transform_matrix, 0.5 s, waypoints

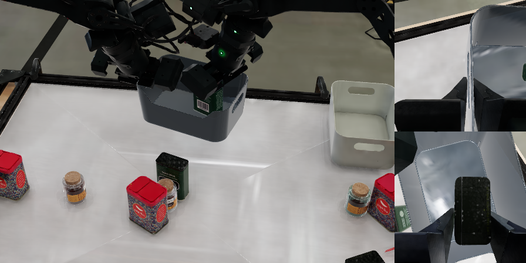R 174 -40 155, 22 30 -93, 84 -55 2, 32. L 201 90 136, 47 -21 -86, -31 -95 6, 2. Camera -747 -124 817, 76 9 -64, 12 -99 0
right matrix: 0.501 0.838 0.218 0.174 0.782 -0.546 0.302 -0.040 0.372 0.019 -0.928 0.155; gripper: 0.032
left matrix: 0.829 -0.310 0.465 0.201 -0.237 -0.949 -0.210 0.090 0.506 0.064 -0.860 0.136; gripper: 0.002

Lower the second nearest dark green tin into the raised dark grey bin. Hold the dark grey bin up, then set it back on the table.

right matrix: 0.497 0.839 0.221 0.174 0.783 -0.543 0.304 -0.040 0.375 0.022 -0.927 0.148; gripper: 0.000
left matrix: 0.830 -0.309 0.464 0.201 -0.236 -0.949 -0.209 0.090 0.505 0.064 -0.861 0.136; gripper: 0.000
